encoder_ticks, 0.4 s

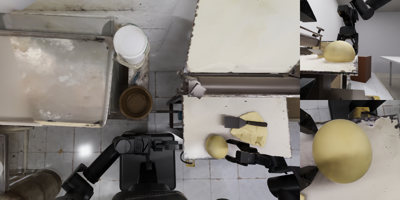R joints 74 -48 -44 -115 5 -9 62, 126 -435 11, 6 35 -93, 99 -17 0, 65. L joints 2 20 -43 -94 -96 -46 21, 155 -185 46, 0 -100 0, -1 0 -100, 103. Camera 302 7 931, 11 -2 -99, 0 -100 2
2894,1500,1542,739,2104,1941,2749,65,2072,2275,1564,980,955,1524,2289,103

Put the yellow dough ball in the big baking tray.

2892,1502,1552,712,2104,1964,2746,64,2071,2275,1563,980,957,1525,2288,103
